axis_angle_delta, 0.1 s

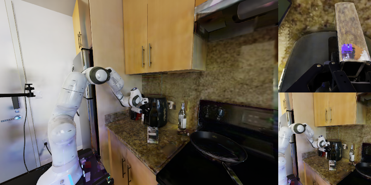R 702 98 122, 44 0 -90, 0 100 0, 32. Camera 32 -641 528, 61 78 -15, 79 -62 -2

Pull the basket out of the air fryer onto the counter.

position: -0.9 -0.1 0.2; rotation: -0.13 0.62 -0.78 0.1; gripper: 0.0
